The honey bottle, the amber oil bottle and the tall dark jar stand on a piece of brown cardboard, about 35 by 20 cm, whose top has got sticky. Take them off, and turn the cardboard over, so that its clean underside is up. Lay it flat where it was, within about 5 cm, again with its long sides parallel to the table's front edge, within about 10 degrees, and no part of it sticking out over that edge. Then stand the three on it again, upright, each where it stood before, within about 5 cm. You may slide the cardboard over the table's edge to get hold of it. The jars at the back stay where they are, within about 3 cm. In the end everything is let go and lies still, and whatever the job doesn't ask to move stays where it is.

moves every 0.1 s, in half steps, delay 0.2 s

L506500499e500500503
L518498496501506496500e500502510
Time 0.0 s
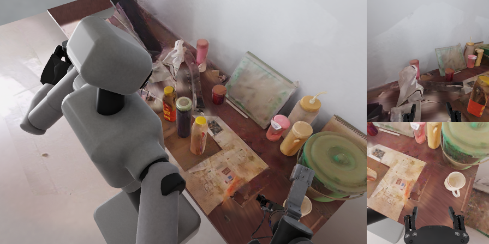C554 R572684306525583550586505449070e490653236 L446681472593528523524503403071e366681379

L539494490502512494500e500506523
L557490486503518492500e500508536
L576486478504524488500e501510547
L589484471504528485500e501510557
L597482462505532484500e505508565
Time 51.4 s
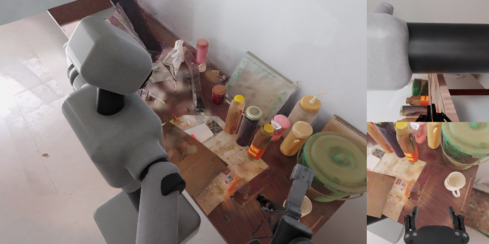C554 R572684306525583550586505449070e490653236 L465725381581502441496600498002e391657454

L585452508495512506499
L559464503496510502499
L530484501
L511492499
hold
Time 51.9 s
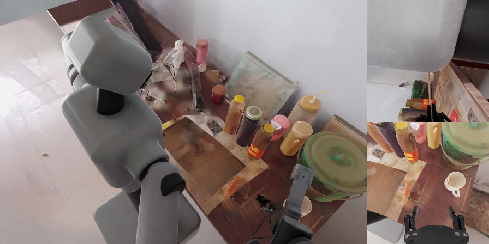C554 R572684306525583550586505449070e490653236 L483713383576504435488599491002e391651456

hold
hold
L503494510492504507499
L501490521483506515499
L508484545473508525499
L511478557462510532499
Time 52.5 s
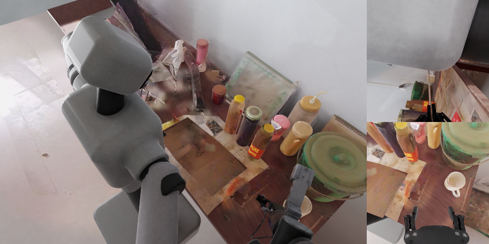C554 R572684306525583550586505449070e490653236 L484711384574503433484598486002e391650456

L515464558461508533499
L516456551463508537499
L516444541462506539499
L518438535463504540499
L517442526463506540499
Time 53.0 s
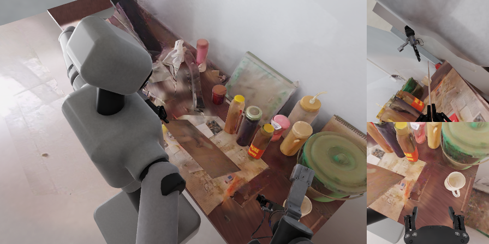C554 R572684306525583550586505449070e490653236 L487702395568500427452575455002e390646456

L522444527462506542499
L525452530460506545499
L526456531457508548499
L529466531455508551499
L534476532456508549499
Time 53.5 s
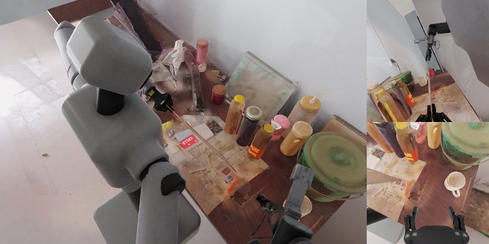C554 R572684306525583550586505449070e490653236 L493691403566501425430534438002e389641456

L535492527460508547499
L534506524464506546499
L535518523465506544499e537516514
L534526522467506545499e542520515
L532538518466504547499
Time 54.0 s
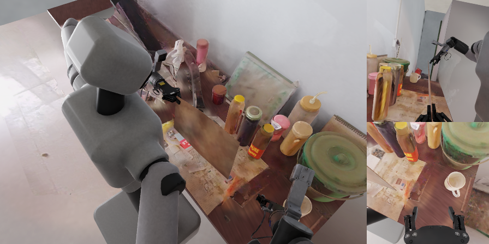C554 R572684306525583550586505449070e490653236 L501688410562500422424474440002e396640459

L530544514466506547499
L524556501472506549499
L519562492476506553499
L514564488479506552499
L511564489482506549499
